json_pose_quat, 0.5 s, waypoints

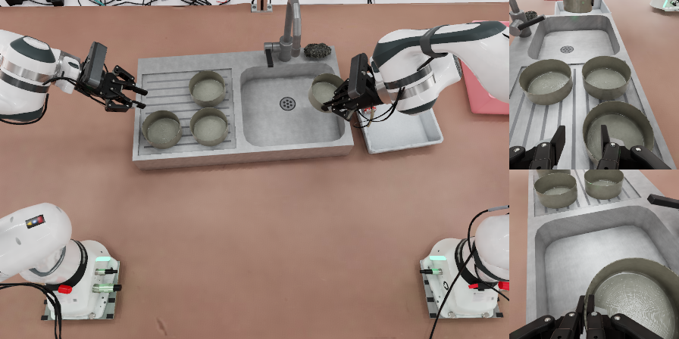R 442 -174 157, 14 68 -72, 98 -19 2, 7. L 452 363 189, -1 -77 -63, -100 2 0, 43. Camera -99 33 1037, 36 1 -93, 0 -100 -1
{"right": {"position": [0.442, -0.174, 0.157], "rotation": [0.232, -0.711, -0.595, -0.295], "gripper": 0.007}, "left": {"position": [0.452, 0.363, 0.189], "rotation": [0.305, 0.633, -0.645, 0.299], "gripper": 0.043}}

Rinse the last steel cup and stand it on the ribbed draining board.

{"right": {"position": [0.478, -0.104, 0.140], "rotation": [0.240, -0.721, -0.572, -0.308], "gripper": 0.000}, "left": {"position": [0.452, 0.363, 0.188], "rotation": [0.304, 0.633, -0.645, 0.300]}}
